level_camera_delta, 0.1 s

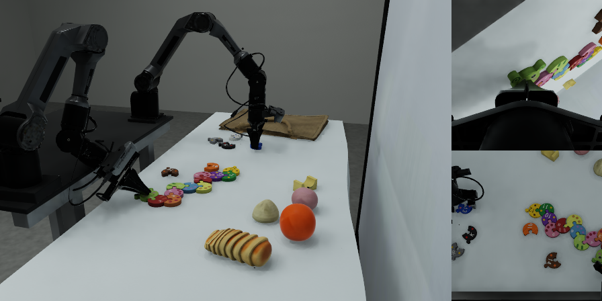R -208 435 899, 79 61 1, 42 -56 72, 0. L 105 437 1296, -1 100 0, 15 0 99, 71. Camera 459, 0 34 94, 100 0 0

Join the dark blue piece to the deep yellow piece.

R497504500499500504500 L500506500500500499496
